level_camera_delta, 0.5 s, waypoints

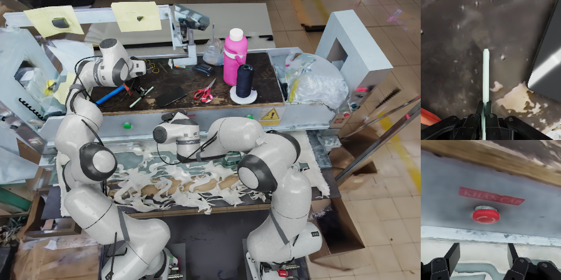R -124 1041 726, 23 76 61, 94 -33 6, 66. L -360 918 854, 11 98 14, 81 0 -58, 6. Camera 1296, -1 84 54, 100 1 0

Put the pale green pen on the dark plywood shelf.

R500499525500500500499 L500508499500500500494
